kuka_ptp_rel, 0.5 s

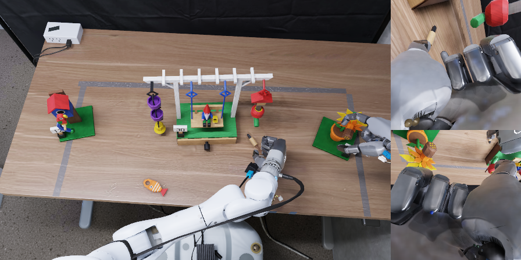R joints -81 -38 44 -125 -9 -2 58, 438 -363 278, 12 52 -85, -95 30 5, 66, tips -54 -127 238, -52 -204 238, -20 -146 137, 1 -146 132, 19 -154 122. L joints 37 0 67 -91 131 -15 -50, 487 -172 60, 64 45 -62, 64 -77 9, 27, tips -34 151 232, -33 186 233, -8 146 136, 12 148 130, 31 153 121. Camera 26 25 1133, 43 2 -90, 5 -100 0

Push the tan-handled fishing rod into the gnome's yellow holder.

R: GRIP(67.4)
L: PTP_REL {A1 -0.21, A2 -2.32, A3 0.43, A4 5.32, A5 0.94, A6 2.73, A7 1.56}
L: GRIP(29.2)
